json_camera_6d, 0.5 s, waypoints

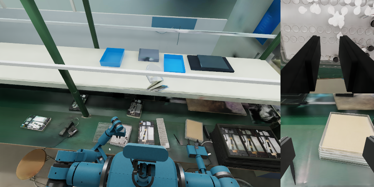R 463 417 1137, 9 -46 88, 99 7 -7, 72. L -201 401 1202, -2 68 74, 99 14 -10, 19. Camera 1252, 2 -67 -74
{"right": {"position": [0.463, 0.417, 1.137], "rotation": [0.035, -0.883, -0.469, 0.995, 0.075, -0.067], "gripper": 0.072}, "left": {"position": [-0.201, 0.401, 1.202], "rotation": [0.170, -0.725, 0.668, 0.985, 0.138, -0.100], "gripper": 0.019}}

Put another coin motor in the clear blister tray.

{"right": {"position": [0.463, 0.417, 1.137], "rotation": [0.034, -0.883, -0.469, 0.995, 0.073, -0.067], "gripper": 0.072}, "left": {"position": [-0.193, 0.437, 1.196], "rotation": [0.212, -0.718, 0.663, 0.977, 0.168, -0.130], "gripper": 0.018}}
